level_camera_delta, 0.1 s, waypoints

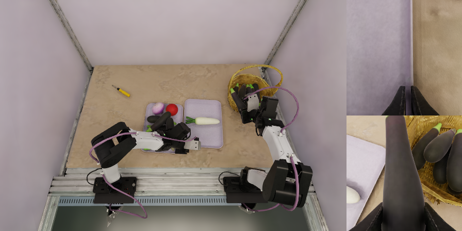R 339 810 490, -15 68 72, 96 -6 26, 36. L 76 933 351, 59 79 16, -7 25 -96, 9. Camera 954, -1 87 49, 100 1 0

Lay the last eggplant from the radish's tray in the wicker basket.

R500495503502500499464 L497505497499499502494
